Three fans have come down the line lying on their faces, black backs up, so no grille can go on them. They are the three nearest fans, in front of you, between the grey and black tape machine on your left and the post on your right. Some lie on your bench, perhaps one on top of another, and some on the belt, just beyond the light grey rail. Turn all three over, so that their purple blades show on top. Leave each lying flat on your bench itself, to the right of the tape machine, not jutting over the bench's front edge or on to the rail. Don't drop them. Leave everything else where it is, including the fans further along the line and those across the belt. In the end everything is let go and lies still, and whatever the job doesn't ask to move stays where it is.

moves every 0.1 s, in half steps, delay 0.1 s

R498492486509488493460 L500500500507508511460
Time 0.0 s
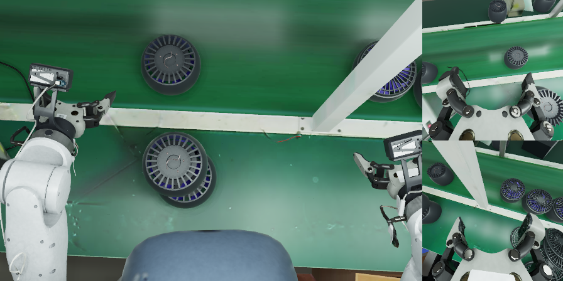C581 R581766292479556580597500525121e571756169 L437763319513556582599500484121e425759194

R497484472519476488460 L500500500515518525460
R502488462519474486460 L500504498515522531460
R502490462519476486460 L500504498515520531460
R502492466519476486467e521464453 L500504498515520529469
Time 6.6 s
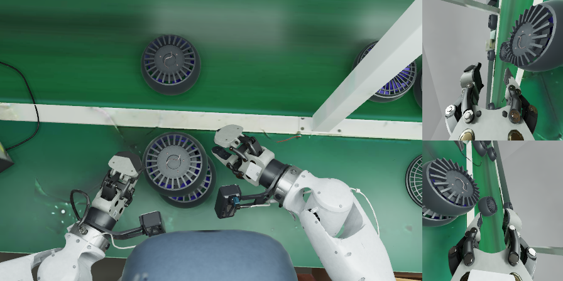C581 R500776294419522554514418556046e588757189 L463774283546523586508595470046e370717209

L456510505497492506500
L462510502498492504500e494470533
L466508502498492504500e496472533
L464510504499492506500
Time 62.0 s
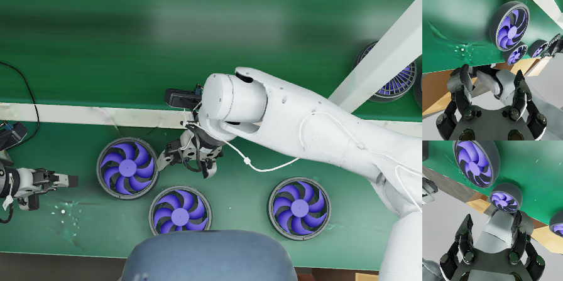C581 R483782279457583463588547503089e577710267 L425782269552585496583451527090e364689208

hold
hold
hold
hold
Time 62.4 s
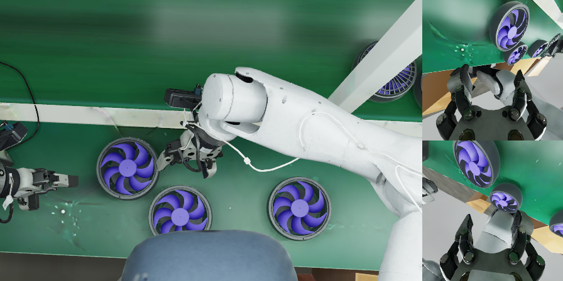C581 R483782279457583463588547503089e577710267 L425782269552585496583451527090e364689208

done
